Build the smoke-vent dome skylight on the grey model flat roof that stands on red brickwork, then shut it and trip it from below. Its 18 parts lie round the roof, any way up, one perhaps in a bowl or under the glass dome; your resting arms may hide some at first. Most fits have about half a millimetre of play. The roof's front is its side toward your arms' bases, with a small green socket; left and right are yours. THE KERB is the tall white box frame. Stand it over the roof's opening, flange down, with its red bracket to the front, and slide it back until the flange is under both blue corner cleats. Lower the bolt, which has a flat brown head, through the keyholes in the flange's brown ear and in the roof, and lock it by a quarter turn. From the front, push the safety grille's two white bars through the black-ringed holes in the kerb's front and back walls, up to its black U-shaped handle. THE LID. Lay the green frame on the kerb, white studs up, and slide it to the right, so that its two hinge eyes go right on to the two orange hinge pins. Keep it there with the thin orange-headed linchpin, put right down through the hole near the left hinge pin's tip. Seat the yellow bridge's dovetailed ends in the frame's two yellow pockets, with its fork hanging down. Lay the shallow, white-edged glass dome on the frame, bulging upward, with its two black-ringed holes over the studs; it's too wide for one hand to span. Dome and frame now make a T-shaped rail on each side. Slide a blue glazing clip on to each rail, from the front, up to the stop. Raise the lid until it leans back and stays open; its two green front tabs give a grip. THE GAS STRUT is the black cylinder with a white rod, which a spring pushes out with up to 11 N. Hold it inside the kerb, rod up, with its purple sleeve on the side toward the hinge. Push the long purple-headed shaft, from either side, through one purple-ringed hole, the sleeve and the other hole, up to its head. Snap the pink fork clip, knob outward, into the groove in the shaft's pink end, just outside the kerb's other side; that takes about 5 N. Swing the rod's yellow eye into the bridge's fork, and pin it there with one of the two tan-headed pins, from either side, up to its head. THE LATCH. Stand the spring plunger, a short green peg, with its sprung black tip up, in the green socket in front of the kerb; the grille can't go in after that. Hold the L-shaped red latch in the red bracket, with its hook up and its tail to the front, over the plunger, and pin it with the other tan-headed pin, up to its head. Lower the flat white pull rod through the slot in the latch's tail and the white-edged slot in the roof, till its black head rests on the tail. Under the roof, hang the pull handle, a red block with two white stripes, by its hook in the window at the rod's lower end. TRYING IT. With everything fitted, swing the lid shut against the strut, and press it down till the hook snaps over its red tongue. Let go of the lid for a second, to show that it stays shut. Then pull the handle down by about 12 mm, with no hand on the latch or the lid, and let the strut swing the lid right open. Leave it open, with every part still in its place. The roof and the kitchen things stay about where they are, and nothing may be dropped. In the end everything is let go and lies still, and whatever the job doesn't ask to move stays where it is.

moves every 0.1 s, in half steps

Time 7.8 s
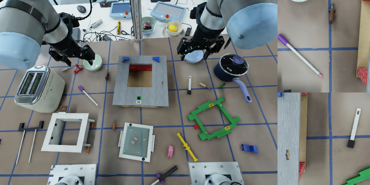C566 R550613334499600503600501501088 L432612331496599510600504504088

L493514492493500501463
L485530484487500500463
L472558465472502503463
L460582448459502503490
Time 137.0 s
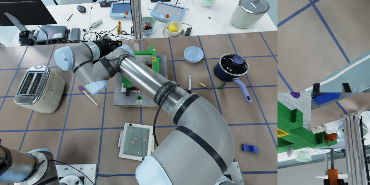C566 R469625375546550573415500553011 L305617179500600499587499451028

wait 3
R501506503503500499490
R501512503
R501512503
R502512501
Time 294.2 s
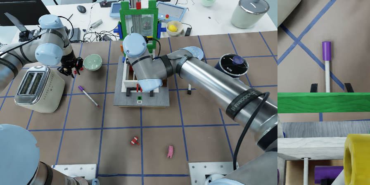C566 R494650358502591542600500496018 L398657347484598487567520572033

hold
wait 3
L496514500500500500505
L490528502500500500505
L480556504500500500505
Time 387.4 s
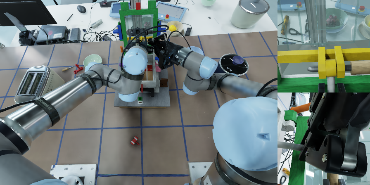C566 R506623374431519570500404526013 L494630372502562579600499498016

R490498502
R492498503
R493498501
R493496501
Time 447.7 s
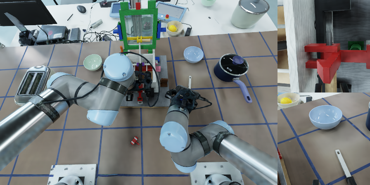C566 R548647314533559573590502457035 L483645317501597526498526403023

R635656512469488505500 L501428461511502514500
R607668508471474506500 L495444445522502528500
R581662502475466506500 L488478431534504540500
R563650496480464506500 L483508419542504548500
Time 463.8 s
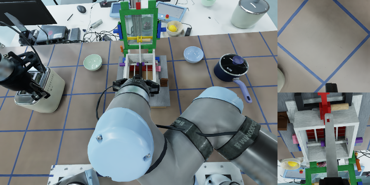C566 R494599303502571571400496506021 L399618298500600500570500429001

R494606495501486489490
R497586507501494494490
R499570513
R500548513
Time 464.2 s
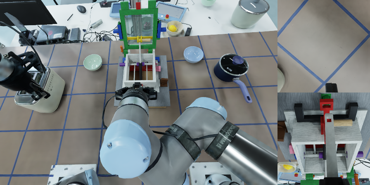C566 R493610303501570571400500502021 L399618298500600500570500429001

R501530512
R501518507
R500510504
R501506503
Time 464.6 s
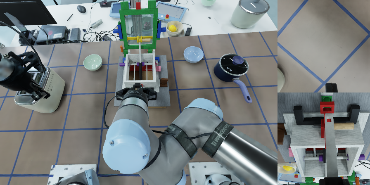C566 R493613304501570571400500502021 L399618298500600500570500429001

hold
hold
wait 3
R499506502
R499514502
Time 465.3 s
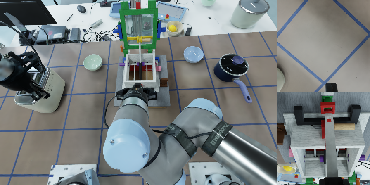C566 R493613304502570571400500502021 L399618298500600500570500429001

R499514502
R499512502
R499508502
R499504502
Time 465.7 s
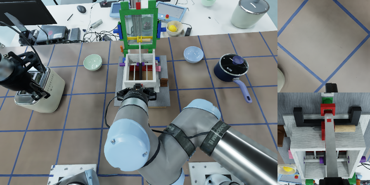C566 R493615304502570571400500502021 L399618298500600500570500429001

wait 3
R500500500
R500502500
R500504500
R501506498
R501508498
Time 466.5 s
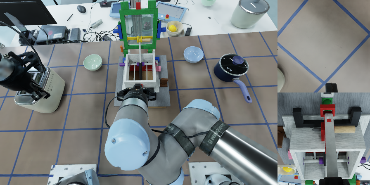C566 R493615304502570571400500502021 L399618298500600500570500429001

R500508500
R500508500
R500508500
R500508500
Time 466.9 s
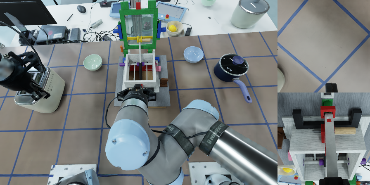C566 R493616304502570571400500502021 L399618298500600500570500429001

R500508500
R500508500
R500508500
R500506500
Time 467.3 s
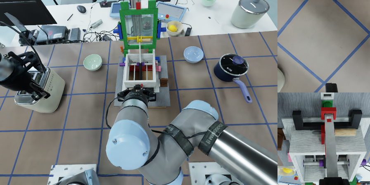C566 R493617304502570571400500502021 L399618298500600500570500429001

R500506500
hold
hold
hold
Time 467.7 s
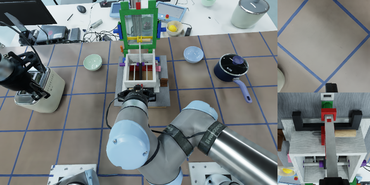C566 R493618304502570571400500502021 L399618298500600500570500429001

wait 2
R500512500
R500526500
R500540500
R500552500
R500552500
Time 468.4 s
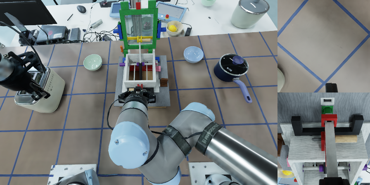C566 R493621304502570571400500502021 L399618298500600500570500429001

R501548498
R501534498
R500522500
R500512500
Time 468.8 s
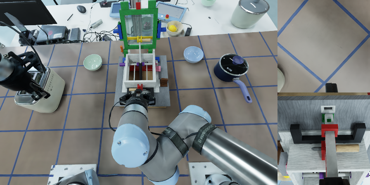C566 R493627304502570571400500502021 L399618298500600500570500429001

R500506500
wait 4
R500504500499500502490
R500508500497502501490
R500508500
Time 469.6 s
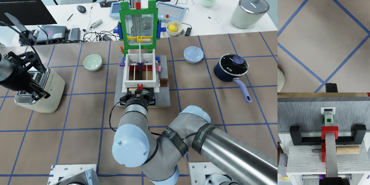C566 R493628304501570571400500502021 L399618298500600500570500429001

R499508502
R500504500
hold
hold
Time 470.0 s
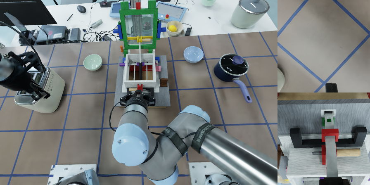C566 R493629304502571570400500503021 L399618298500600500570500429001

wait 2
R499500502
R499502502
R499506502
R499508502
R500508500
R500510500
R501512498
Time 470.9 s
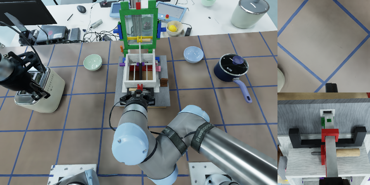C566 R493629304502571570400499503021 L399618298500600500570500429001

R501512498
R501512498
R501512498
R500500500
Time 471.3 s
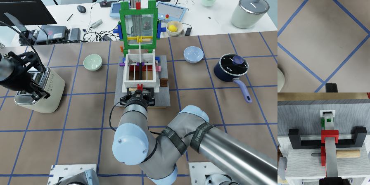C566 R493630305502571571400499503021 L399618298500600500570500429001

hold
hold
hold
hold
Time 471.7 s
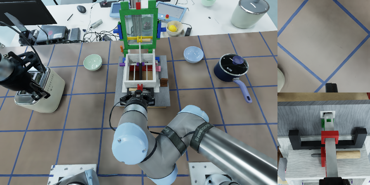C566 R493630305502571570400500503021 L399618298500600500570500429001

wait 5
R500504500
R501506498
R501508498
R501510498
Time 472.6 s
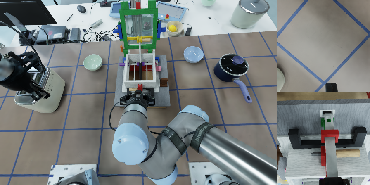C566 R493629305502571570400499503021 L399618298500600500570500429001

R501510498
R501510498
R501510498
R501512498
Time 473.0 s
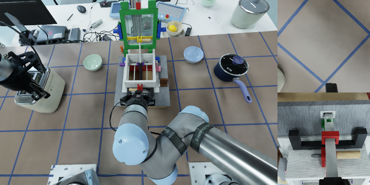C566 R493630304502571571400499503021 L399618298500600500570500429001

R501512498
R500512500
R500512500
R500512500
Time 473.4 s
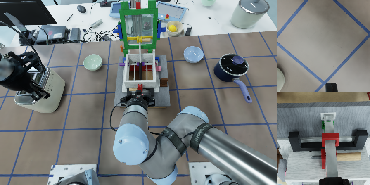C566 R493631304502571571400499503021 L399618298500600500570500429001

R500512500
R500510500
R500508500
R500506500
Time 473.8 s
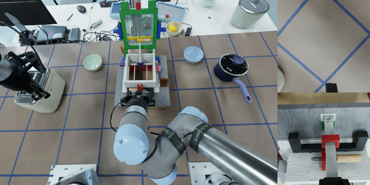C566 R493632304502571570400499503021 L399618298500600500570500429001

R501504498
R501504498
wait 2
R500512500
R500522500
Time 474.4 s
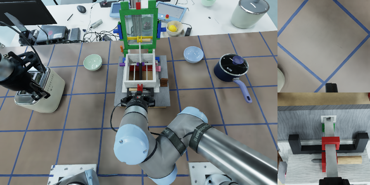C566 R493633304502571570400500503021 L399618298500600500570500429001

R500534500
R499542502
R499546502
R500548500
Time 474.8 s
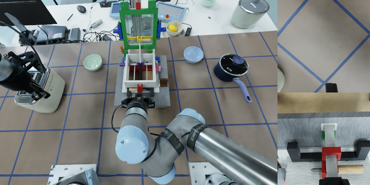C566 R493638304502571570400500503021 L399618298500600500570500429001

R500544500
R500542500
R500530500
R500520500
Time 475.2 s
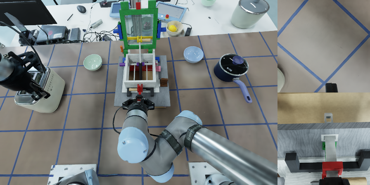C566 R493643304502571570400500503021 L399618298500600500570500429001

R500510500
R499504502
hold
hold
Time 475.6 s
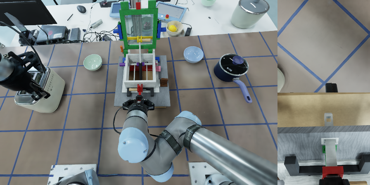C566 R493644304502571570400500503021 L399618298500600500570500429001

hold
R500498500502498501490
R500500500
hold
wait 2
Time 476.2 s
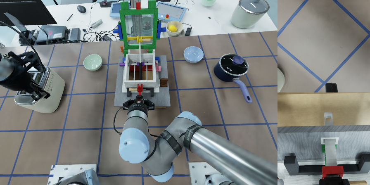C566 R493644304501571571400499502021 L399618298500600500570500429001

hold
hold
hold
R500500500500500500514
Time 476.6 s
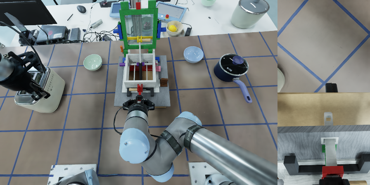C566 R493644304501571571400499502021 L399618298500600500570500429001

R501500498500500500510
R500500500500500500510
R500502500500500500510
R500488487501500498505
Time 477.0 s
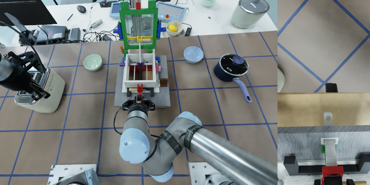C566 R493644304501571571400499502031 L399618298500600500570500429001

R498476475
R499456455
R497442439
R493480435485508508500
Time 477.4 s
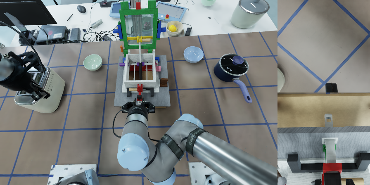C566 R493641300502571571400500502031 L399618298500600500570500429001

R487524437471514515500
R485582429450528523500
R483628424432540528500
R486648412422552530500
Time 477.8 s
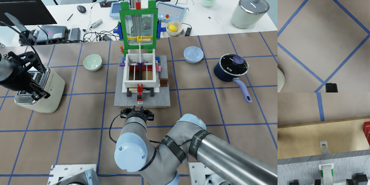C566 R491648291501582557401493512031 L399618298500600500570500429001

R490658403416560529500
R495640403418562526500
R496622403422562521500
R498594413433556515500
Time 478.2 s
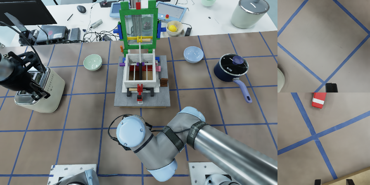C566 R490666280501597526408491539031 L399618298500600500570500429001

R499574422444552511500
R498552437455542508500
R499538451465534504500
R499522469477522502500
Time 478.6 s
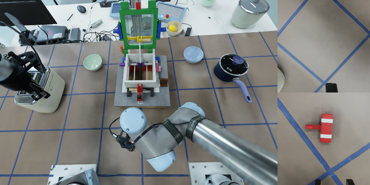C566 R490673271500600505417497556031 L399618298500600500570500429001

R499512482487514500500
R500506491493508501500
R499502497
hold
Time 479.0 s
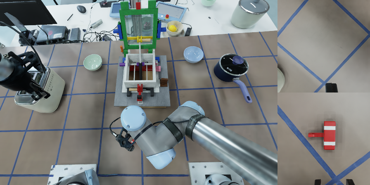C566 R490675270500600501420500560031 L399618298500600500570500429001

hold
hold
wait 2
R494514495500500500506
R490528489500500500506
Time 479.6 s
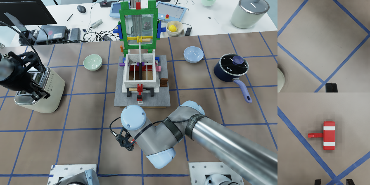C566 R490675270500600500420500561031 L399618298500600500570500429001

R481554478500500500506
R476576467500500500506
R473588463
R474592461
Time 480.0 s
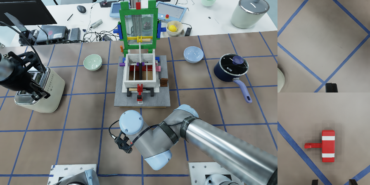C566 R487683267500600500421500561037 L399618298500600500570500429001

R481590469
R488586479
R493574486
R498564490
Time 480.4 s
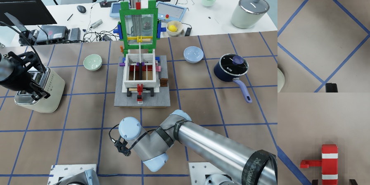C566 R485692265500600500421499561037 L399618298500600500570500429001

R499544493
R501528494
R502516496
R502508496
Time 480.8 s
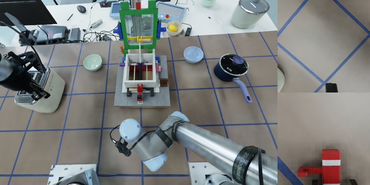C566 R485697264500600500421499561037 L399618298500600500570500429001

R502506496
R502504496
R502502496
hold
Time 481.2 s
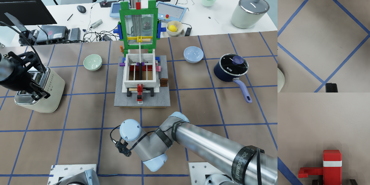C566 R485697264500600500421500561037 L399618298500600500570500429001

hold
hold
hold
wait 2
R499498502500500500464
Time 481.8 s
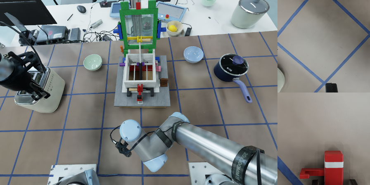C566 R486697264500600500420500561037 L399618298500600500570500429001

R499498502500500500464
R499498502500500500464
R499500502
R499498502500500500478
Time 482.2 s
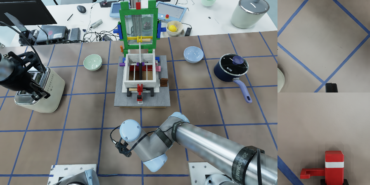C566 R486697264500600500420500561019 L399618298500600500570500429001

R499498502500500500482
R499500502500500500482
R500500500500500500482
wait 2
R500482500 L508506515504500500540
R500466500 L518510528510500498540
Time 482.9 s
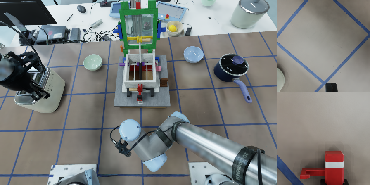C566 R485697264500600500420500560019 L399618298500600500570500429001

R500438500 L539518558522502495540
R500416500 L560524581533504491540
R518416504482510501490 L593528609546508486540
R536420508467522500490 L621528629556510480536
